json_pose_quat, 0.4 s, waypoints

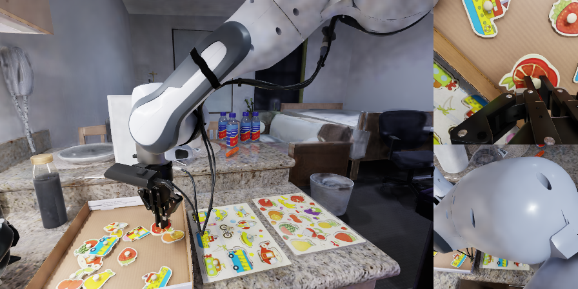R 509 335 82, -1 0 -100, 82 57 -1, 12. Camera 10 421 413, 87 -43 -25, -44 -90 0
{"arm": {"position": [0.509, 0.335, 0.082], "rotation": [0.005, -0.463, -0.887, 0.003], "gripper": 0.012}}

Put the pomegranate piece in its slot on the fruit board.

{"arm": {"position": [0.518, 0.177, 0.083], "rotation": [0.001, -0.540, -0.842, 0.005], "gripper": 0.000}}
